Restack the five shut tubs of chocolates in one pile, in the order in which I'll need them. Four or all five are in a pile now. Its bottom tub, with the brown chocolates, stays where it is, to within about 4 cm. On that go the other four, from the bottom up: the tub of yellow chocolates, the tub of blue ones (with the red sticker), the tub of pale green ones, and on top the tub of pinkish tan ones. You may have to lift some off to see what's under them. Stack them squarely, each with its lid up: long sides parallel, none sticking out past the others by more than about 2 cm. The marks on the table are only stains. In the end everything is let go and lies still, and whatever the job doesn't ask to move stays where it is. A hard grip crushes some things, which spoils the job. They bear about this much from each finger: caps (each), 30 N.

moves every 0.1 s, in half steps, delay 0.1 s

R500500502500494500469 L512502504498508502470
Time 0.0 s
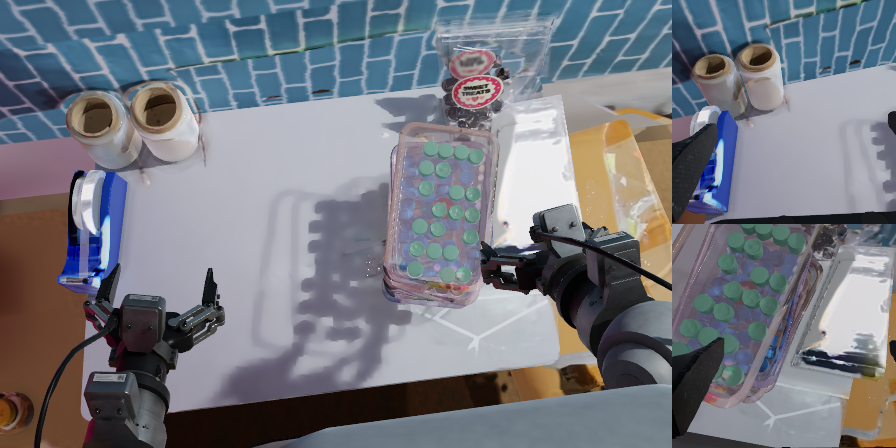C577 R553744307484583554596501527101e631661203 L451739298503556583600502496100e439664151

R500502502500488498469 L525504510497518506470
R503504507501482496477e548460563 L540502518497528510477
R499504508499476496493e557448583 L548504519494534511494
R501504510499472494500 L551504521494538511500
R499504508501474496500 L551502523494538511500
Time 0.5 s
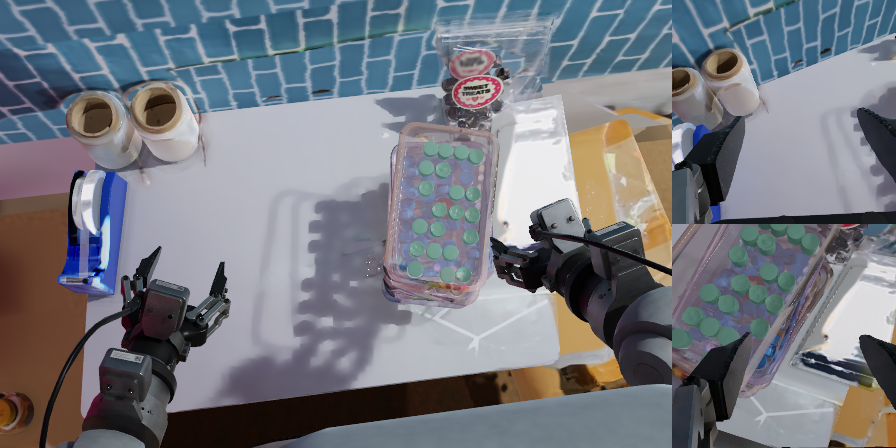C577 R552744307478583550591499541071e638654214 L459741301516560578596507474070e430667157

R501506508501476496500e530456561 L551504523494536511500
R501506506499476496500e527454564 L551504523494536511500
R503504508501474494500 L551506523494536511500
R501504510501474494500 L551504525494538511500
R501506508499474496500 L551504523494538511500
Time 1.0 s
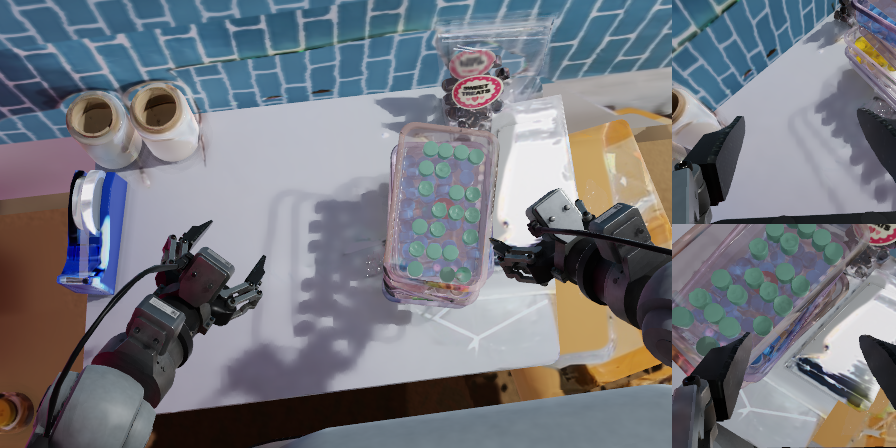C577 R552745309470584544579496561071e645645227 L472743305534568565582513444070e415673172

R503506508499476496500e510474542 L547504525494536513500
R507506509501476494500e508474542 L549506523494536511500
R503504510501474494500 L551506525494536511500
R501504510501476496500 L547508525494536513500
R503504510499476496500 L549504525494538511500
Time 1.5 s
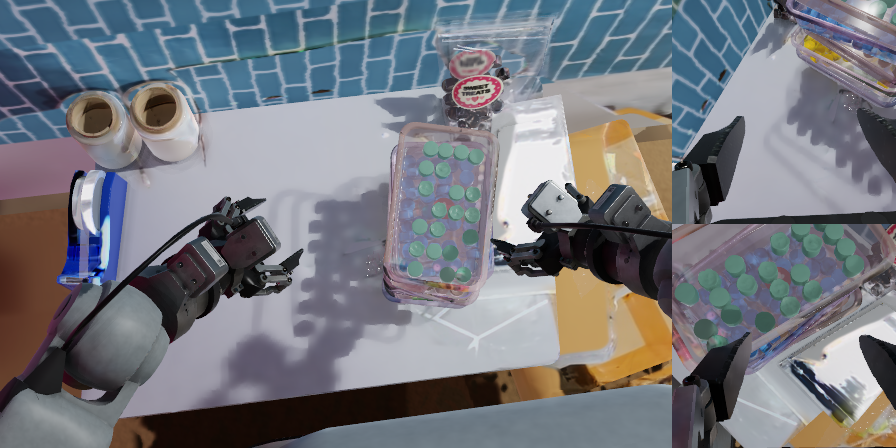C577 R551746310463586536562494578071e646640235 L485744310546575547557516419070e405678195

R503506508499476496500 L547506525494538511500
R504506513501476494500 L545508527494536513500
R505506509501476494500e498496526 L549506525494536513500
R501504510499476496500e498498528 L551504525494536511500
R503504510499476496500 L547506525494534511500
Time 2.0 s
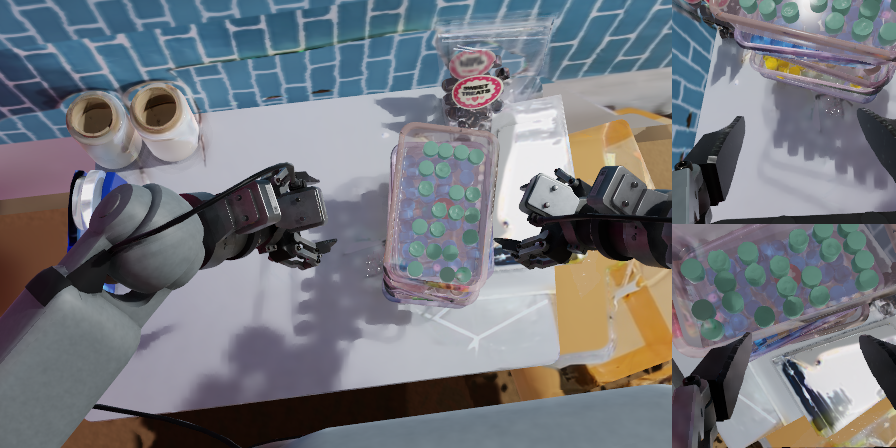C577 R551747312459587527543492590071e646641240 L498746314550583526525514404070e404682222

R502502512501478496500 L543508524497532510500
R499502508500486498500 L526504518499520506500
R497502508500490500500 L518506515497516506500e526508544
R497502504500488500500 L523506509495520507500e532510547
R499502504500490500500 L522500513497514504500
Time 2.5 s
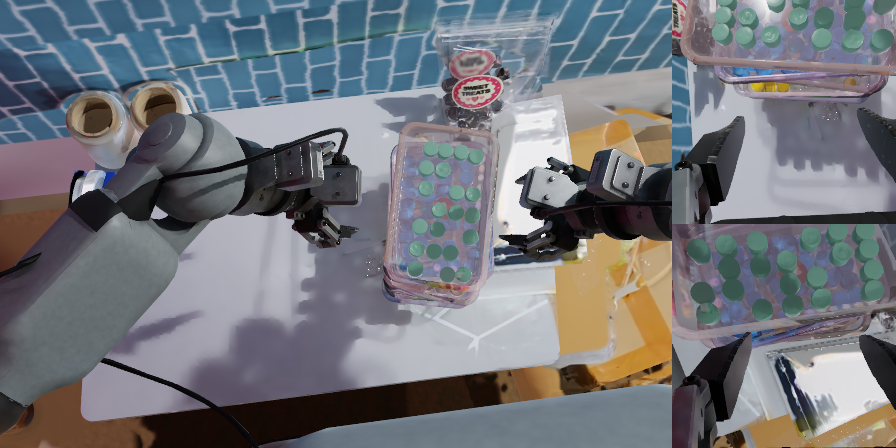C577 R551747313458588520528492596071e645642244 L506748317548587511502511401070e409683241

R497502504500492498500 L514502512499510504500
R498502502500492498500 L511506506497512506500
R498502502500494500500 L515502506497510504500
R500502502500494500500 L511502510500508502500
L509504505500508502500
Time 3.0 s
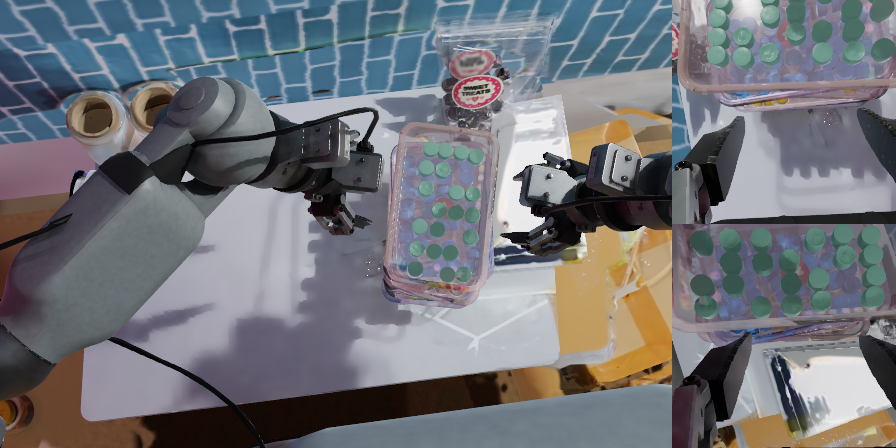C577 R551748314457589517521491597071e644643245 L511748319546588505492510401070e413683250

R498500502500496500500 L507504505499508504500
R498502502500494500500 L509502505499508504500
R497502504500494500500 L509502505500508502500
Re500496512 L506502503
Re501494508
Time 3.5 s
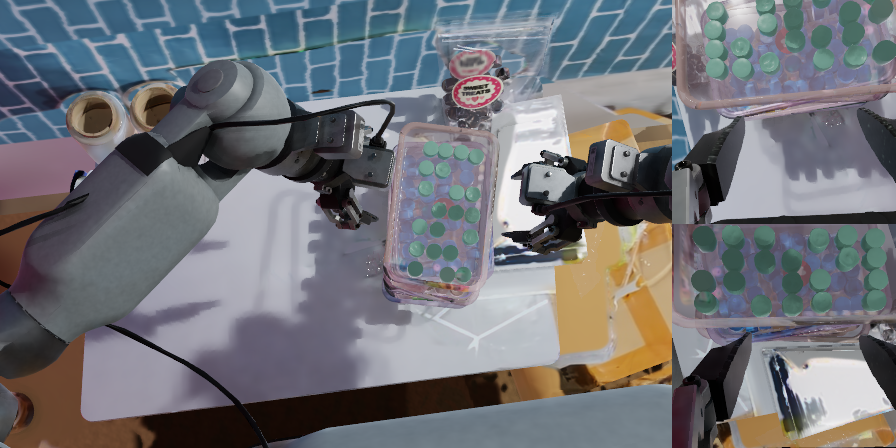C577 R551748314457589515516491598071e644644246 L513748320545589501485509402070e416682254

hold
hold
hold
R504518503500498500500 L504516501500498500500
R507534505500494500500 L510534499500494500500
R502548502 L513550496
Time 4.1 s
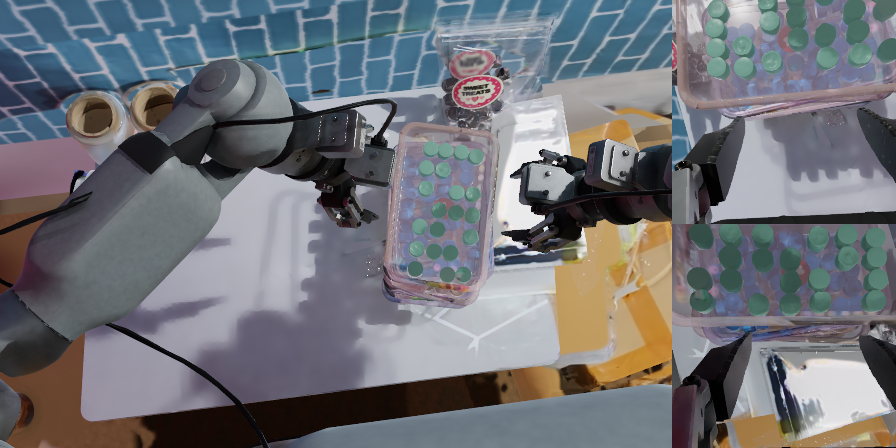C577 R551750315457589515515491598071e643644247 L513750321545589502486509401070e417683254

R495552503 L511554493
R484536502 L513538496
R480518501 L517522494
R477506505 L521508495
R479504503 L521504495
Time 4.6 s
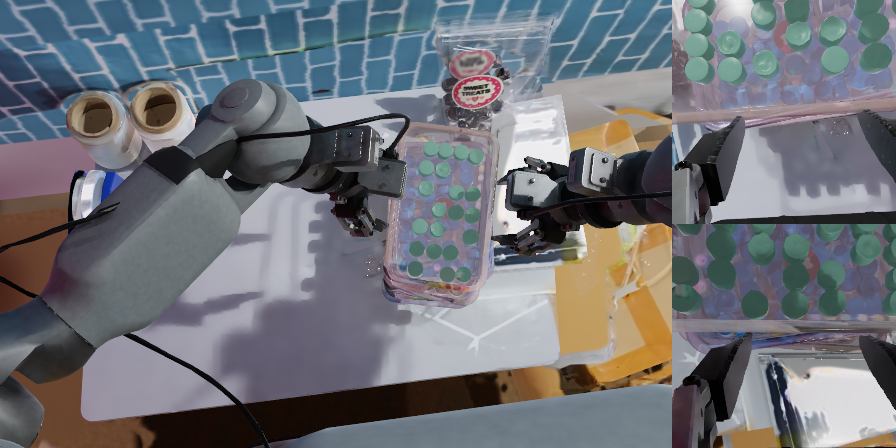C577 R549758315456589514513491599071e640651249 L517758320545589502487509401070e420686253

R482498501 L517500496
R480494501 L519496495
R480482499 L517484494
R480472499 L515474494
R480460497 L515460494e506502503
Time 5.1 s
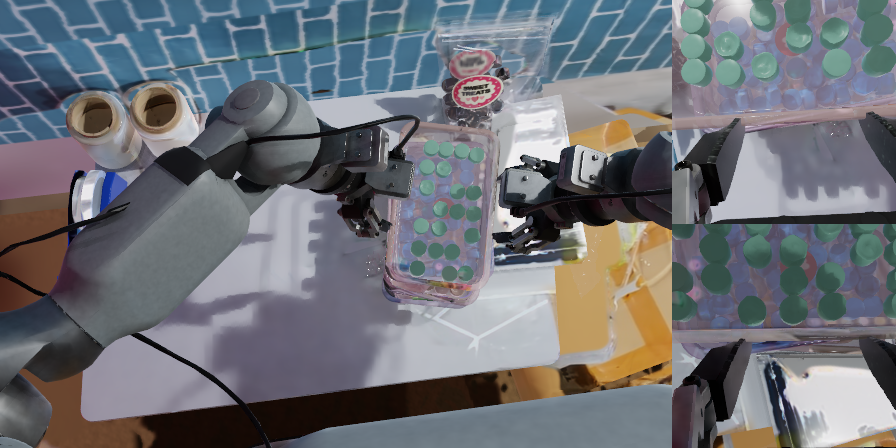C577 R548758316459590514514491599071e640652250 L518758321543590503488508401070e422686254

R480452499 L515454494e504500503
R480464499 L517466496
R480480499 L515484494
R478488497 L513492494
R478490497 L513492494
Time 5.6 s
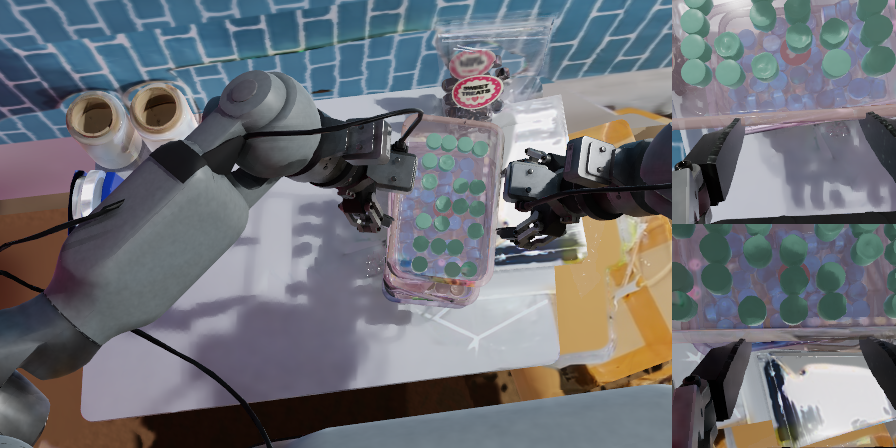C577 R548753316459590514514491599071e641650250 L518753321543590503488509401070e420685253

R478490497 L513492492
R478490497 L513492492
R478490497 L513492494
R478490497 L513492494
R465476489499500504500 L500480486
R450464483 L485466478498500498500
R431468476 L466474471
R421482471 L456486466
R416492464 L451496461
R419496462 L455500459
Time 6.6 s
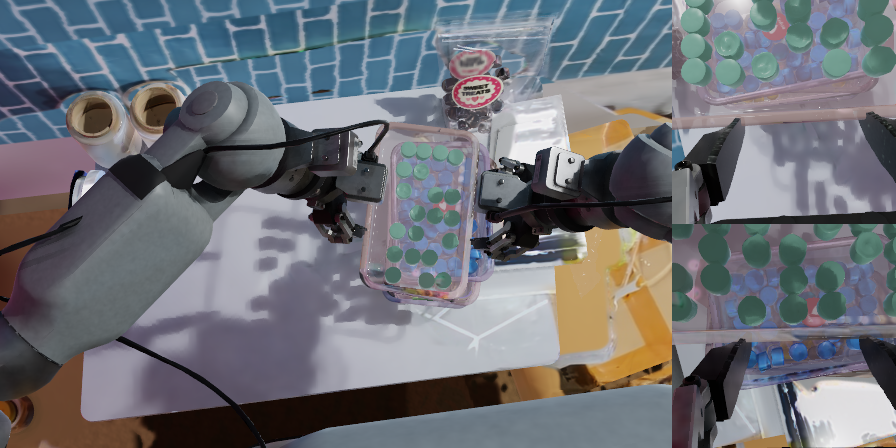C577 R538750312459590514515491598071e639652251 L508750316543590503489508401070e413683248

R420500464 L455502459
R418502464 L455504459
R420502464e484478583 L455506461
R422502463e481460608 L457506460
R424500463502494502500 L459504460
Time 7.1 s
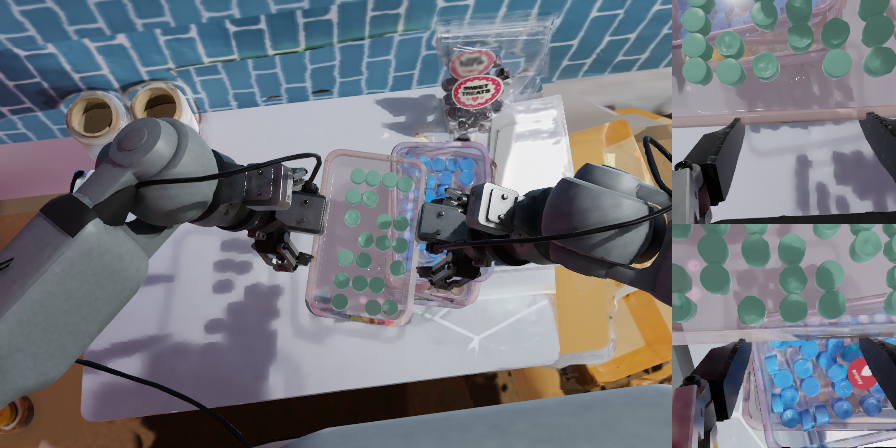C577 R523753304459590514517492598071e634656260 L492752308542591503489508401070e402678237

R420502464501494504500 L457506460
R420500466501496504500 L455506461
R422502465e447500577 L457506462
R424500467 L457506462
R424502467501494504500 L459506462
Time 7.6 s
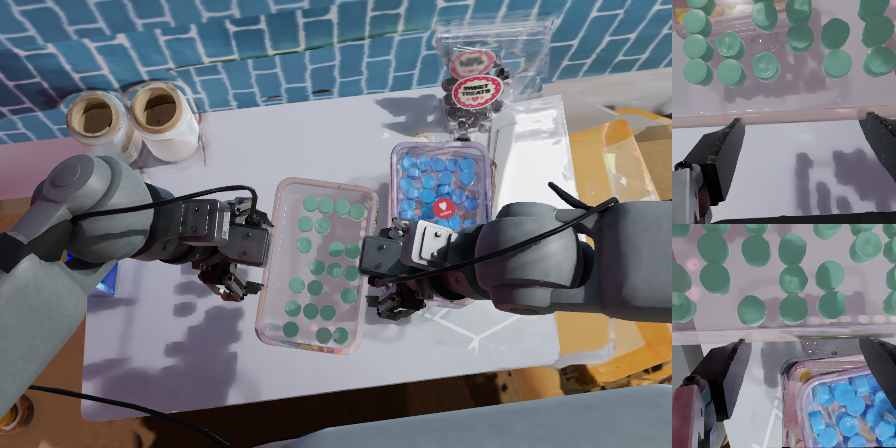C577 R507756296459590515516492598071e624655279 L477755300542590503488508401070e393671226

R424504467e438518556 L459506462
R424504467e434518553 L459508462
R426506469 L459512464
R426512469 L459516464
R430520468e431530529 L463526462
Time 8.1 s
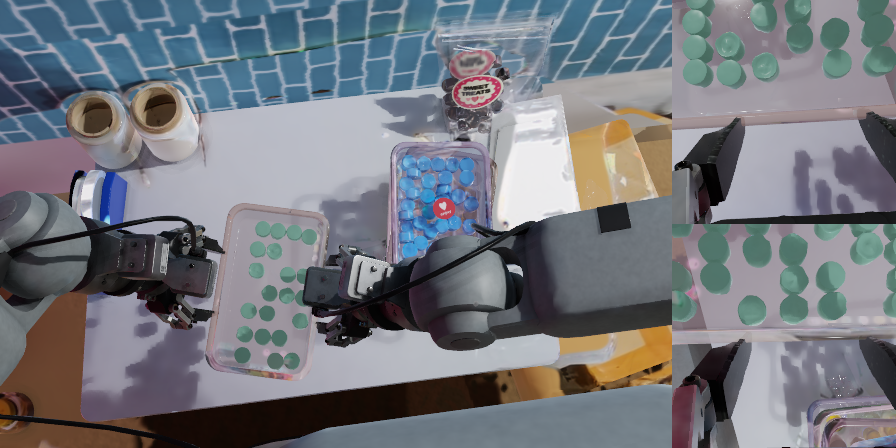C577 R492760288458590514515491598071e610660289 L462759293542591503488509401070e386663217

R433526472e429524532 L467532465
R441536477 L474542470
R446542480 L480548473
R456550484e441518516 L489556476
R464556487e440510522 L497562479
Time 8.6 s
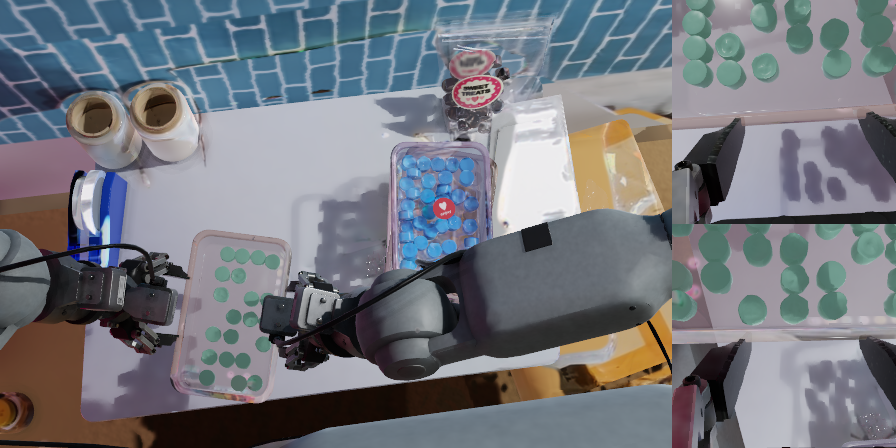C577 R481770282458590514515492599071e596668292 L451770287542591503488509401070e384660213

R475558494 L506564487
R479560495 L512566490
R482560497 L516566490
R484554500e461512503 L517560492
R486532502e468502510 L519536495
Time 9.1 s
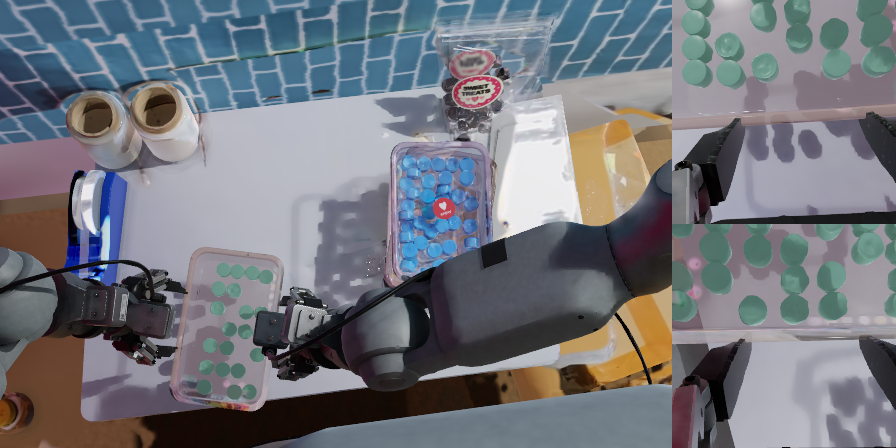C577 R478787281458590514515492599071e587672293 L448787285543590502488508401070e389667214

R485524504 L519528497
R485522504 L518530499e520526499
R486522500 L519528495e520524499
R484516500 L517522494
R482512501 L515518496
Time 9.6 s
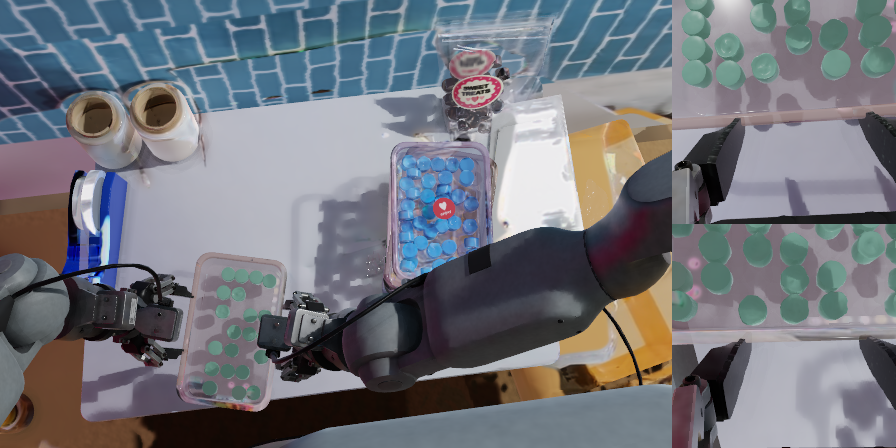C577 R479796281458590514515492599071e582674293 L448795285543590502488508401070e393672215

R484508502 L517516496
R484506500 L517512496
R484504500 L517510496
R484502502 L517510496
R484502502 L517510496
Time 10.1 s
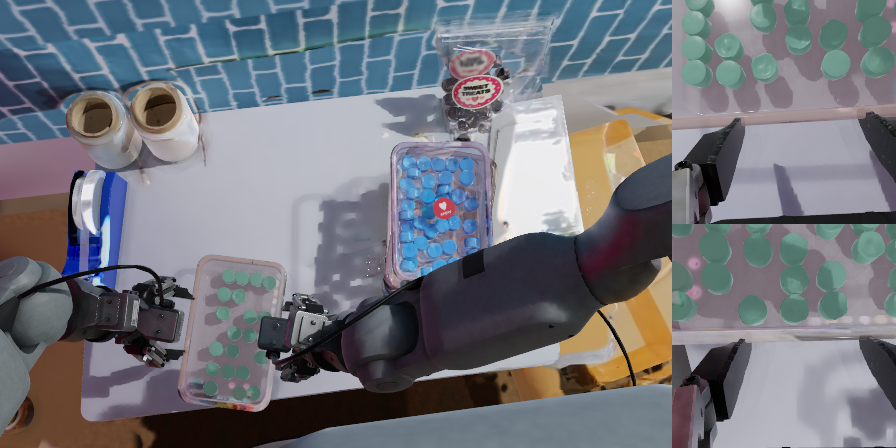C577 R478799281458590514515491599071e580676292 L448799285543590502489508401070e395674216

R484502500 L517510496
R484498500 L517504496
R484494500 L517500494
R484492500 L517498496
R484492500 L517498496
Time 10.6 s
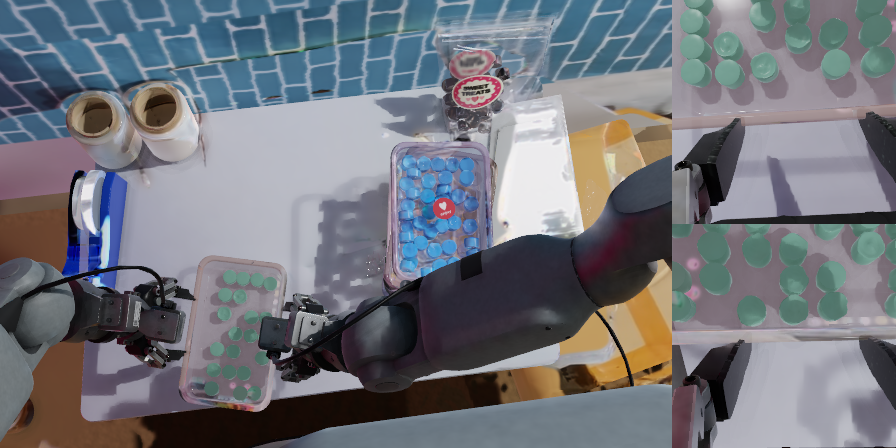C577 R478801281458590514515491599071e580676292 L448800285543590502489508401070e396675216

R484492500 L517498496
R484492500 L517498496
R484492500 L517498496
R484492500 L517498496
R494490497 L507496497
R507488497 L494496499
R515486496 L484494502
R521490497 L475492505
R517472496 L481472505
R506454499 L491452505
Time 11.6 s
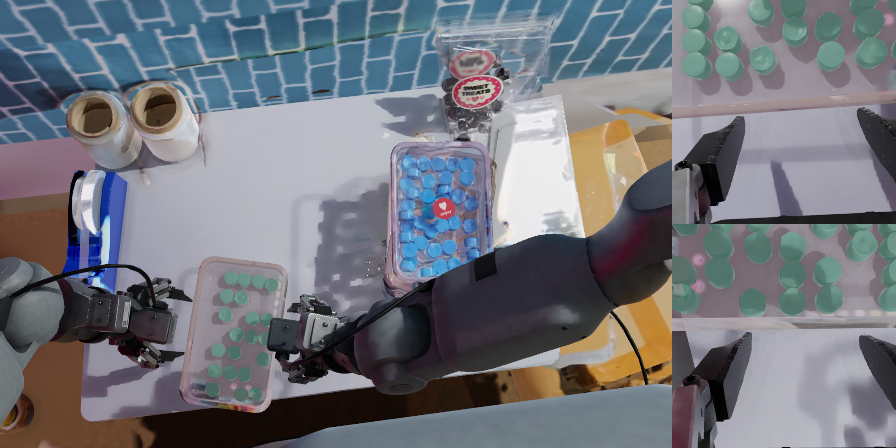C577 R482798280457589514515491599071e585673293 L446798285544590502488508401070e393672216

R498422500 L499422504
R498400500 L504402501
R507386505 L515388508
R515384508 L526386514502498498500
R530404518 L542404520
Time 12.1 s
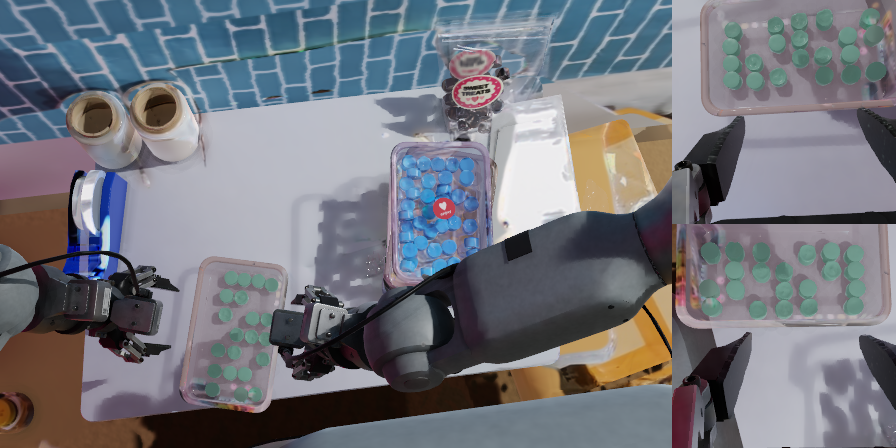C577 R484775282457589514515491599071e594663297 L447775286544590502489508401070e386663213

R537422521e540424530 L545426523
R551446525500496500500e536420529 L555446526
R552456530 L554456532502498500500
R560472533 L560468533
R558478531500498500500 L562476531502498498500
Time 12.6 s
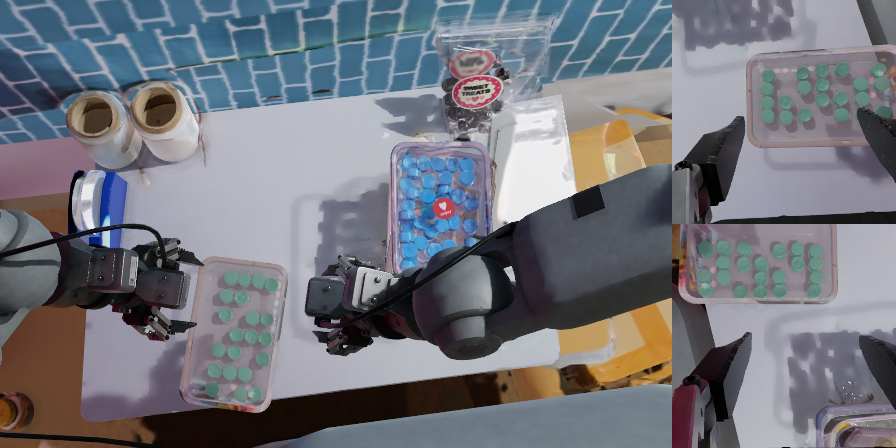C577 R495762288456589513513492599071e604648301 L458763292544590503491508401070e386662215

R562486533e538438499 L564482531
R562488533500498498500e535440499 L562486531
R566490536 L562486533500498498500e535544527
R564490535500498500500 L562488533e536542527
R564490533500496500500 L562488533500496500500
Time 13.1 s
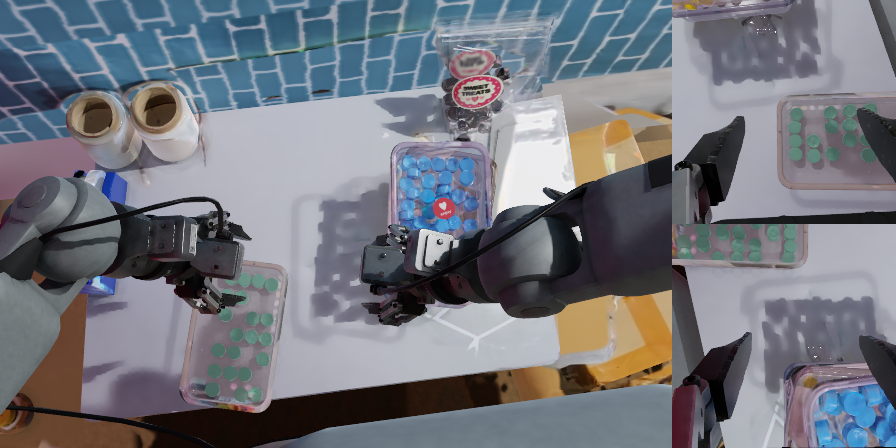C577 R510758295456589512511492599071e615635298 L473759299544590504492508401070e393671222

R565492538 L560488533
R565490540 L560488531
R565490538502498498500 L558488533500498500500
R565492538 L558490533
R565492538 L560490531500498498500
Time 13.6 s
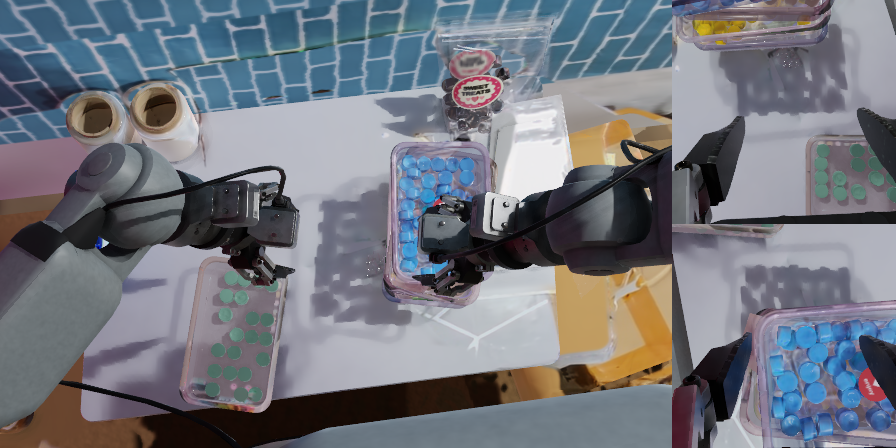C577 R525756304456589511508492599071e625625292 L488756307544590505494508400070e402680231

R565492538500500500500 L558490531500496498500
R565492538e534482460 L558492531
R565494540500498498500e532488462 L558494531
R557496536 L555496528500498500500
R536496529 L534498519
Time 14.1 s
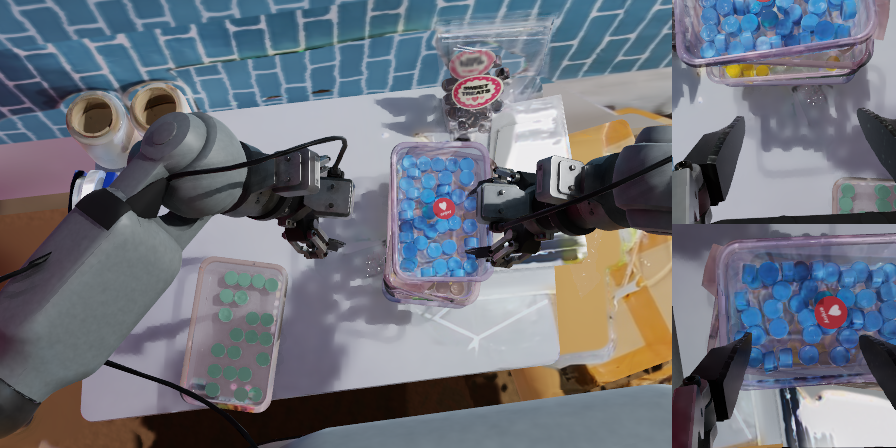C577 R541754311456589509506492600071e633620284 L503754315545589506496508400070e411685240

R531500523 L526500514
R532502517 L524504516e531514510
R534504519502500498500 L526504514500498500500e531516508
R526506514 L523506511
R519508509 L515508508
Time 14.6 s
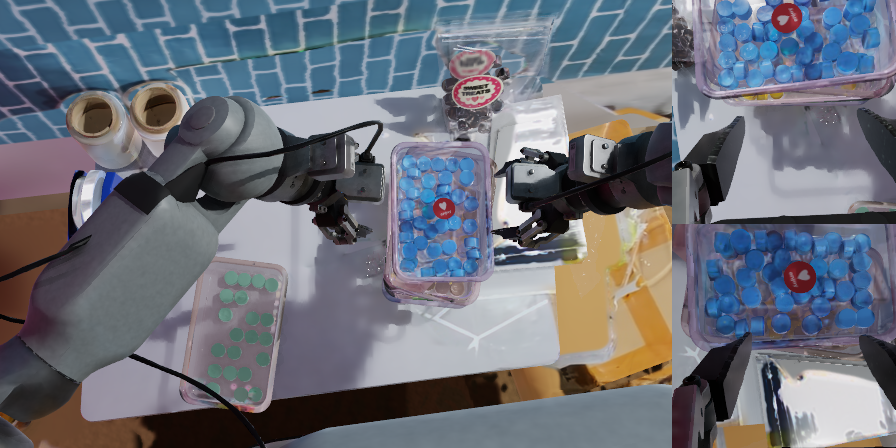C577 R549754317456589511506491599071e635619281 L511754318545589506497508400070e418688244

R517508508 L513508508
R515508506498498500500 L509506507
R510506501 L503504505
R508508503 L503506505
R502510498 L503510505e515510492
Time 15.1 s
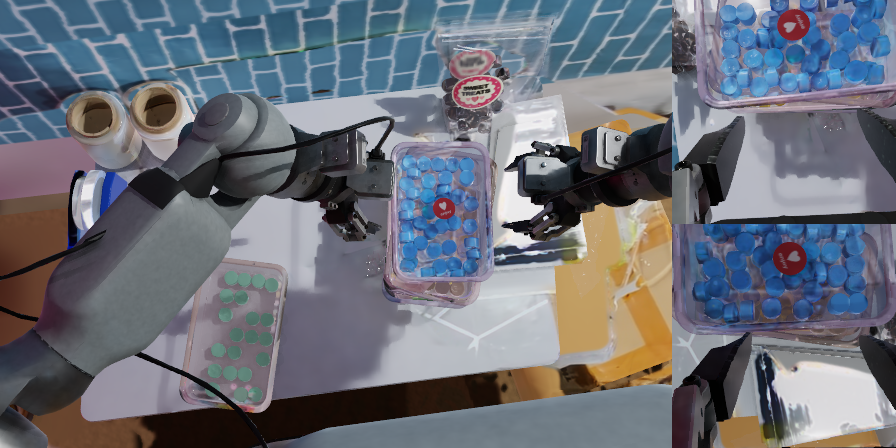C577 R552756319456589510505491599071e635619281 L513756320545589506497508400070e421689246

R504512499 L504512503e517512492
R504512501 L504510499
R504508501 L500506500
hold
hold
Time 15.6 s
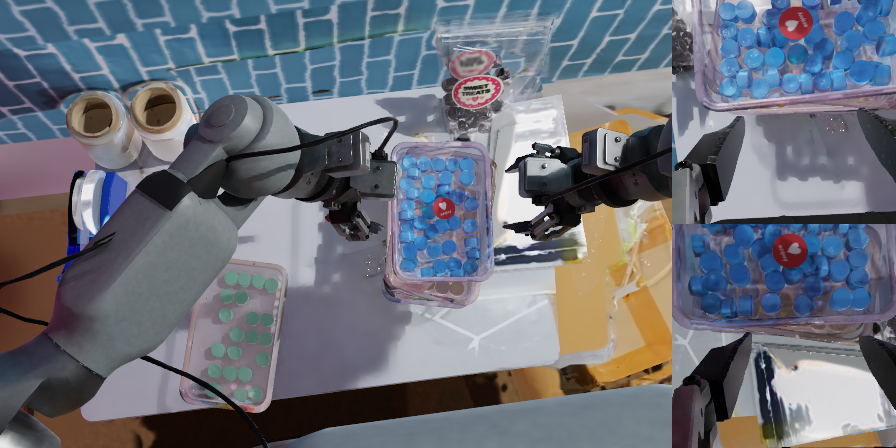C577 R553758319456589510505492600071e634620282 L514758320544589506497508400070e423690245

hold
R500520498500496500500 L503520494500494500500
R501536496500492500500 L506538487500490500500
R501550496 L508550483498494502500
R498554500 L509552491
R488538498 L514536498e528514488
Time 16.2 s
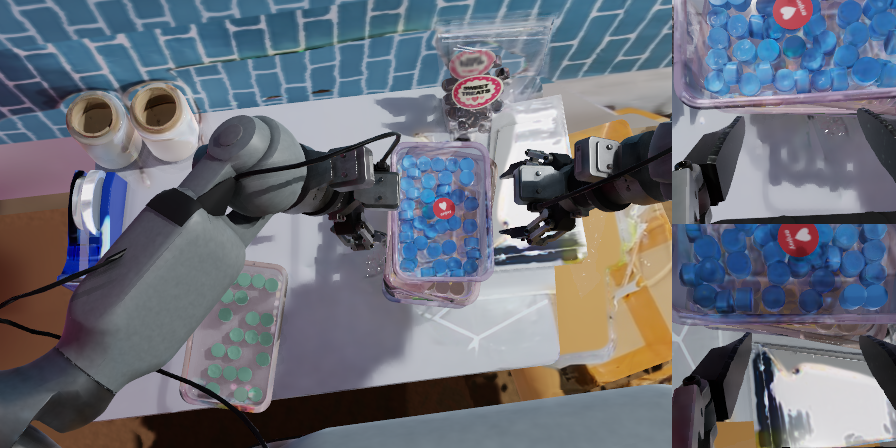C577 R552765318455589508501491600071e631623285 L515765319544590509502509400070e426692241

R482518501 L519522495e528514490
R477504503 L523506495
R480502501 L518502499
R482498499 L516500498
R480492499e500506498 L518494499
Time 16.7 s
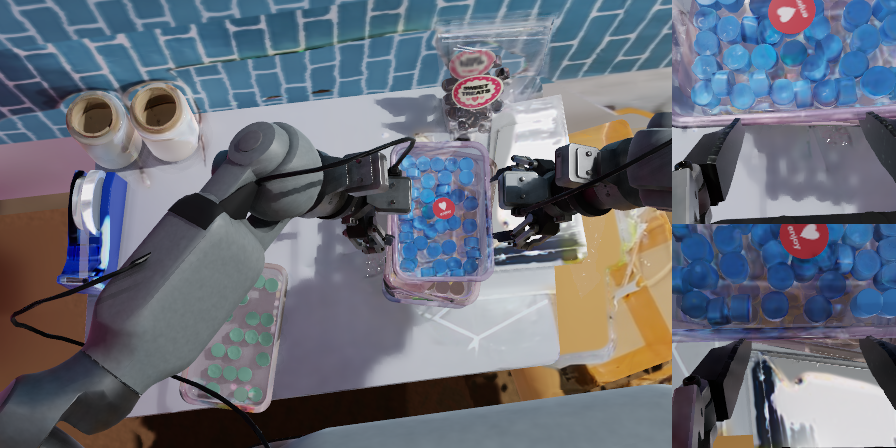C577 R549769318456590508502492600071e628626289 L518769319543590508502508400070e430694241

R480480499e507500491 L518482499
R482470499 L517472496
R482460499 L516460498
R480452501 L514452498e502502498
R478464501 L514464500e507504495
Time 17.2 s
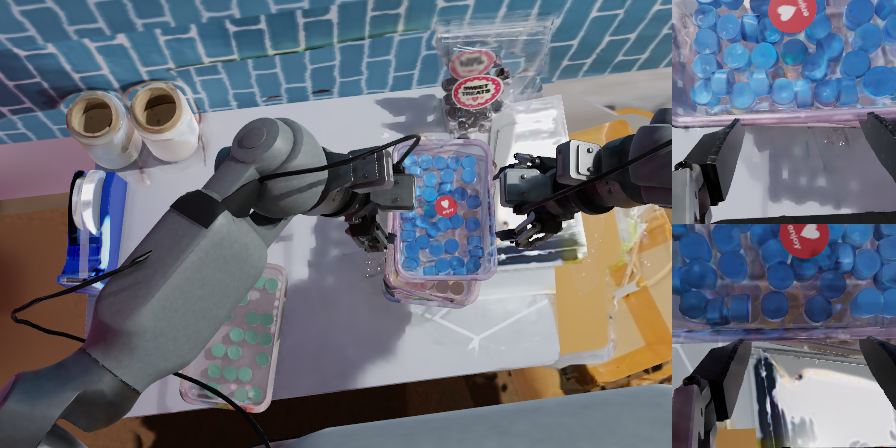C577 R549765318457590508502492600071e630625287 L519765319542591508502508400070e430694241

R482482501 L518480499
R482490497 L519490495
R482490497 L517490494
R482490497 L517490494
R482490497 L519490497
R482490497 L519490497
R482490497 L517490496
R463484489 L500484486
R445478478 L481478477
R426480469501500504500 L462482470501504496500
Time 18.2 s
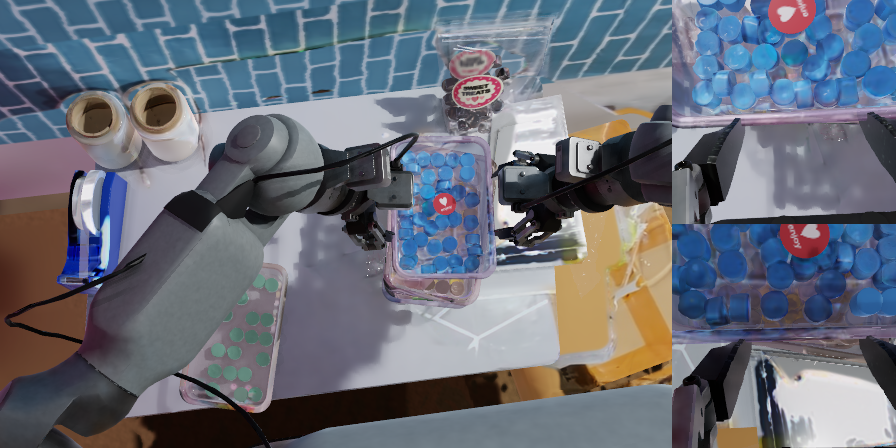C577 R547762317458590509502492600071e630624286 L517762318542590509502508400070e429694240

R418486466501502504500 L454490469501506496500
R415492462 L453496463499506496500
R417494462499500506500 L453498463
R417496462e480536515 L453498463
R419496462499500504500e478540515 L455500463499504496500
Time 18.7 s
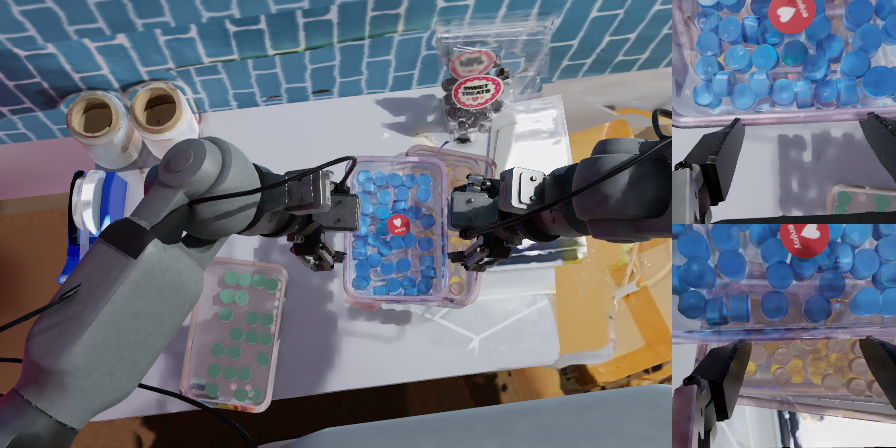C577 R532763310458590510505491599071e626628290 L501762311542590508500509400070e418691231

R418496464499502504500 L454500465501506496500
R416496464 L452500467
R418496464499500506500 L452502465498504498500
R418496464499502506500 L454502465
R420496464 L454500465499506496500
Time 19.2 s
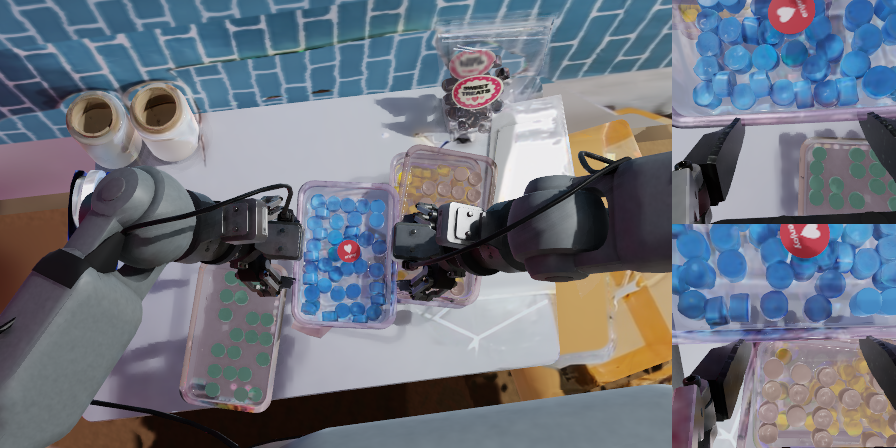C577 R517765302458590511508491599071e619637295 L486764304542590506497508400070e408685222

R418496464499500504500 L454502465501506496500
R418496466501502504500 L454502465
R418496464 L455502463498504498500
R421496462499502504500 L457502464499504496500
R420498466e438532523 L456504467499504496500
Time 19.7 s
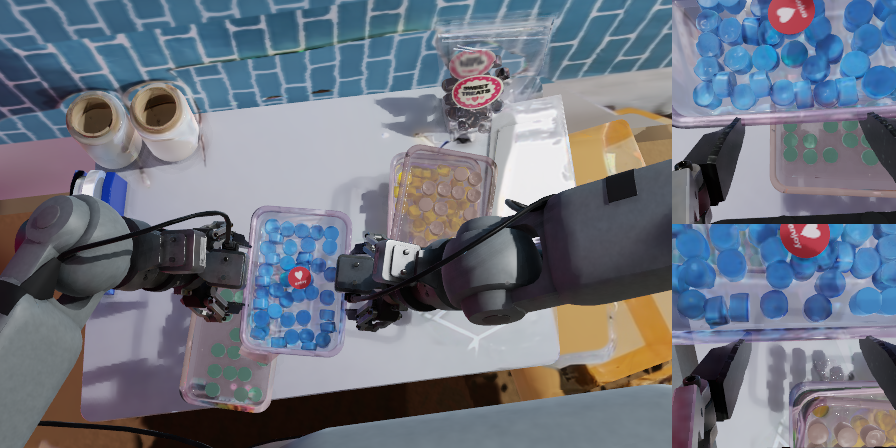C577 R501767293458590513511491599071e608648298 L470766296542590505494509401070e399678214

R420504466e432530525 L456512466
R424510469501500504500 L458516468499504496500
R428520469 L462526466499504496500
R430526470499502504500e432538507 L466534469499504496500
R441536477e434532507 L475544474
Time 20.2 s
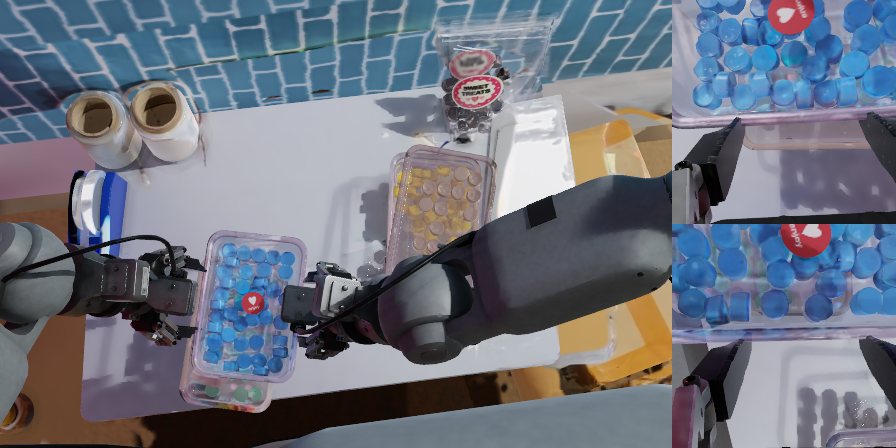C577 R486772286459590514513491599071e594658301 L455772290542590504491508401070e394671208

R450540483 L485546480
R467526489 L500532484
R475522494 L510528489
R476524497 L511530492
R478522497e474510500 L513528492
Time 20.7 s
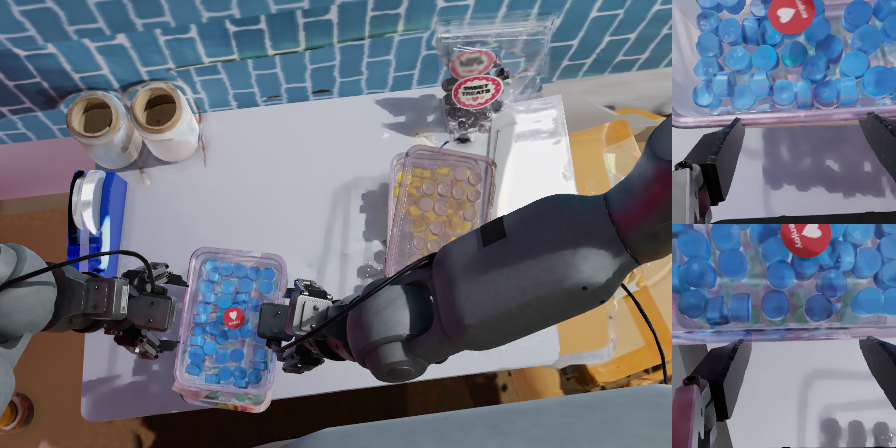C577 R480782282459590514513491599071e584664301 L449781287543590503491508401070e394672207

R480516497e477506503 L515522494
R482510501 L517518496
R482508501 L517514496
R482504501 L517512496
R484498502 L519504497
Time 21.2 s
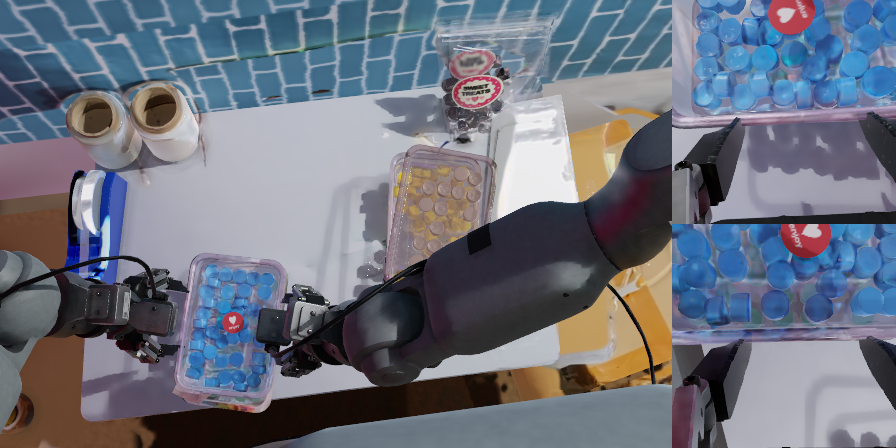C577 R479788282459590513513491599071e580666300 L448787286543590503491508401070e396674208

R484498502 L519504497
R484500502 L519508497
R484502500 L519510497
R484502500 L519508497
R482498501 L517504496
